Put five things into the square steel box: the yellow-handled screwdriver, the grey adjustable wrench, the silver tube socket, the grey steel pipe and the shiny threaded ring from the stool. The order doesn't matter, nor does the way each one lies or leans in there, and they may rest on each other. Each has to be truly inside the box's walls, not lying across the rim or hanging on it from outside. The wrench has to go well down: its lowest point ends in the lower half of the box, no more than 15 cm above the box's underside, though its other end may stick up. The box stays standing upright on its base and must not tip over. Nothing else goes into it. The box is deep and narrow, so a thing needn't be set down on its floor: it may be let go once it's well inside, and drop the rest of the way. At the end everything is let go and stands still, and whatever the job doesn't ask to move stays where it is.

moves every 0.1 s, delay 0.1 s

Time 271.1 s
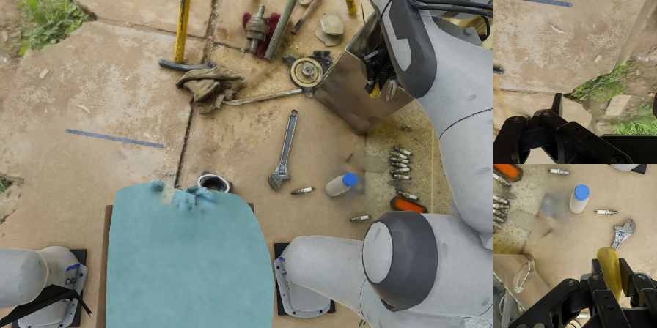C573 R591660340499594466404490474021e573591247 L376663325498588547400498499088e392619175

R529497539504504506490
R524499532503503505490
R526502534504503505490
R528504536504504505490
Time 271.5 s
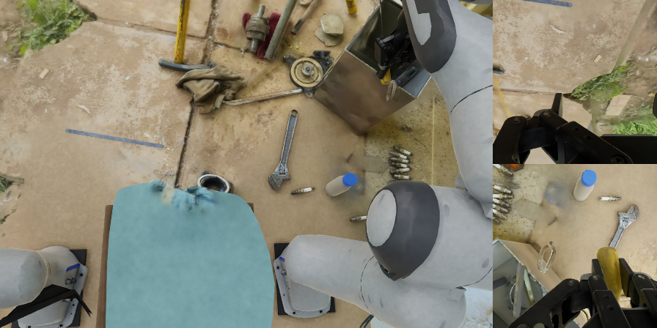C573 R597659347494595469403487478021e574592253 L376663325498588547400498499088e392619175

R533505540506504505490
R528504533505503504490
R529510533505503503490
R530514533505503503490
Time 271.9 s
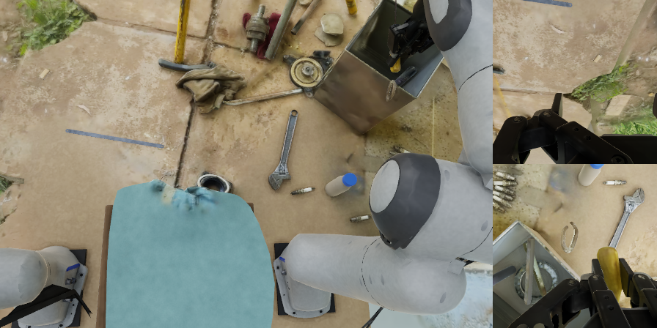C573 R605660356489596473403484482021e577594261 L376663325498588547400498499088e392619175

R533518536506503503490
R527515528504502503490
R525522525504501502490
R523529524504500502490
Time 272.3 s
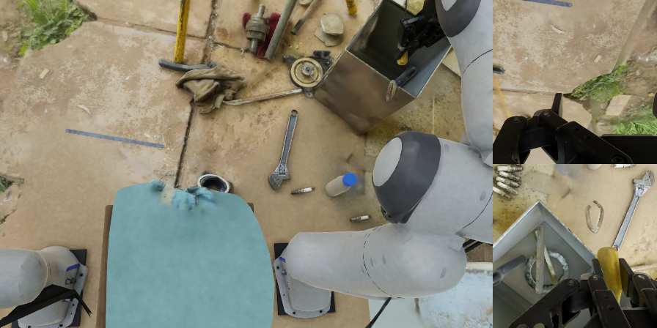C573 R612664364486596477403482485021e580596268 L376663325498588547400498499088e392619175

R524536524505500501490
R519529518504499501490
R517534514504498501490
R514538511504498500490
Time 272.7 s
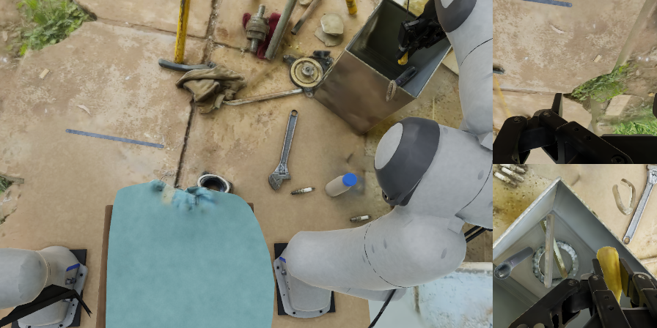C573 R618672369485597480403482485021e582598273 L376663325498588547400498499088e392619175

R513545510504498500490
R510538505503498500490
R509540502503497500490
R509542501503497499490
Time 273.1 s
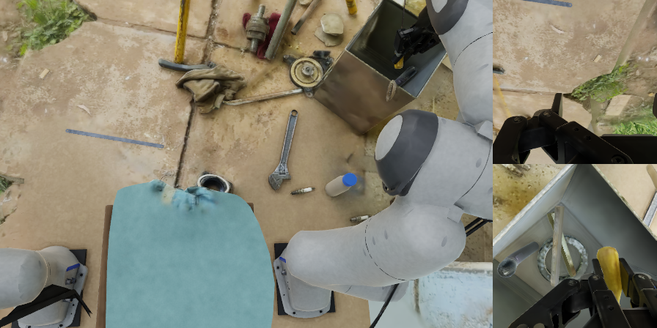C573 R622683373486597481403483483021e583600277 L376663325498588547400498499088e392619175

R509547500503496499490
R507539499503497499490
R507538498502496499490
R507535497503496498490
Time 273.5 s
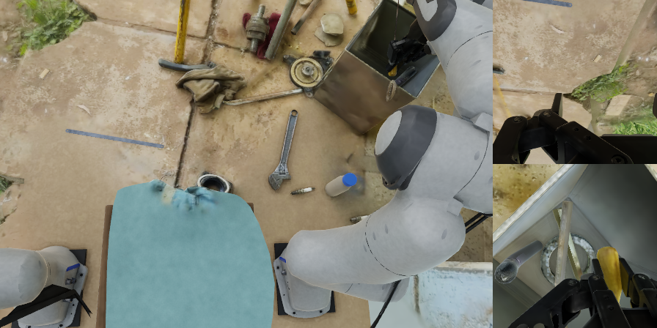C573 R624694374487598483403484481021e584601279 L376663325498588547400498499088e392619175

R506532497503496498490
R506530496502497498490
R506525495502497498490
R506521496502497498490
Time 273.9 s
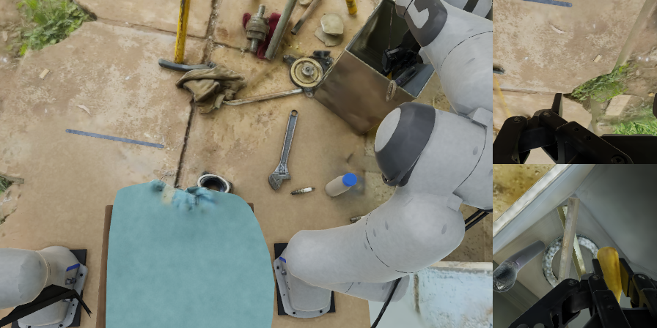C573 R625703374488598484403485479021e585602280 L376663325498588547400498499088e392619175

R506518496502497498490
R505516496501497498490
R505515495501497498490
R505515495501497498490
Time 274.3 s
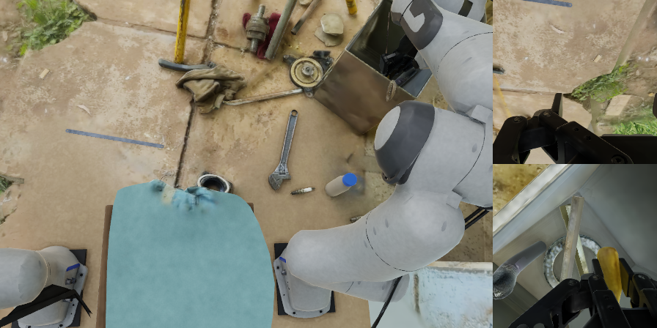C573 R625707374489598484403486478021e585602281 L376663325498588547400498499088e392619175

R506515495501497498490
R506512495501497498490
R505509496501497498535
R505507496501498498535
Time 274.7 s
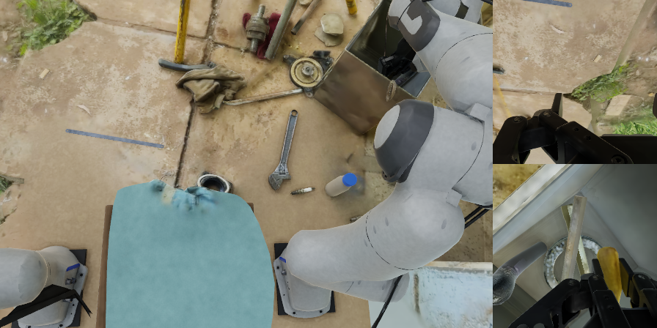C573 R625710374489598485404486477022e585603282 L376663325498588547400498499088e392619175

R504506496501498498534
R504505496501498498525
R504505495500498498517
R503502495500498498509
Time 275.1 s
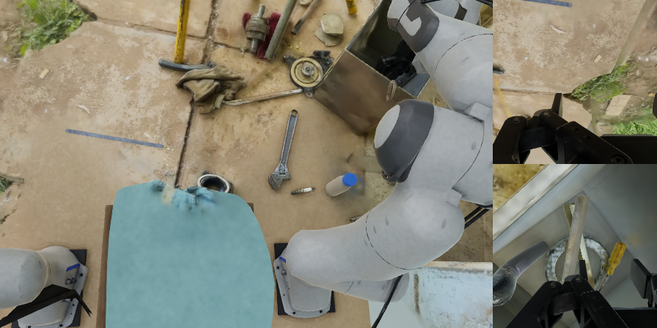C573 R626711374490598485404487476052e585603282 L376663325498588547400498499088e392619175

R501500496
R499498498
R498497499
R498497499
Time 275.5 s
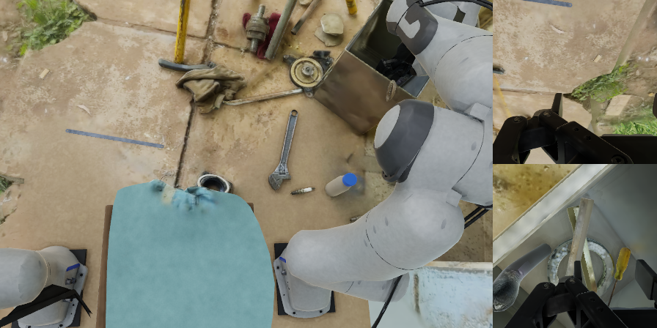C573 R627712373491599485404488475057e585603281 L376663325498588547400498499088e392619175

R499498499
hold
hold
hold
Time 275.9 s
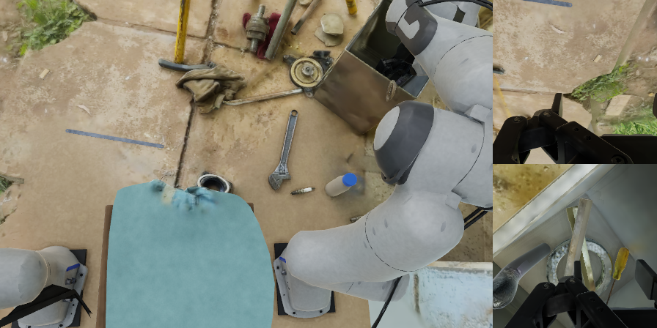C573 R627711373492599485404488474057e585602281 L376663325498588547400498499088e392619175

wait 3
R499489506499502500500
R497478511498503500500
R493457516497505500500
R488441519495507499500
R481429514494508499500
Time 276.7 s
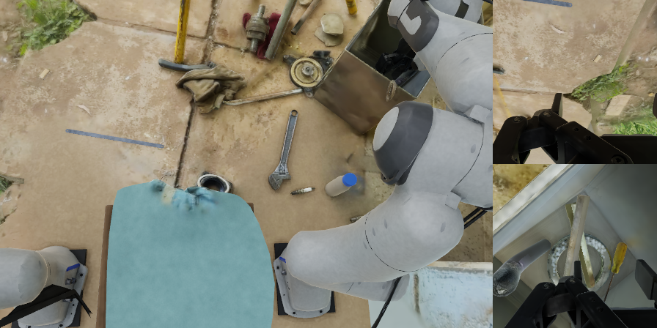C573 R626705375492599485403489477057e584602280 L376663325498588547400498499088e392619175

R475424509493509498500
R466429497492509498500
R459436487492510497500
R457455479492509497500
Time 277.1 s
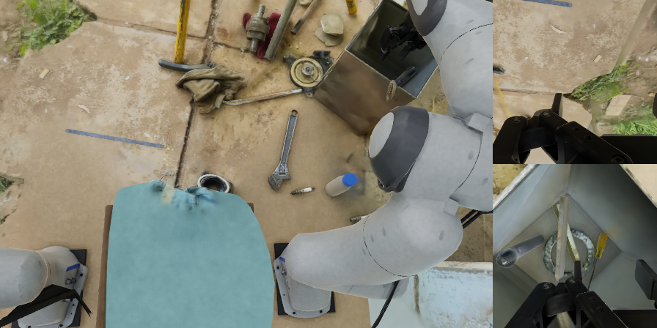C573 R618684377493598482402490486057e581600278 L376663325498588547400498499088e392619175

R457470474493508498500
R458482470493507498500
R469492474495505499500
R470500471495504499500
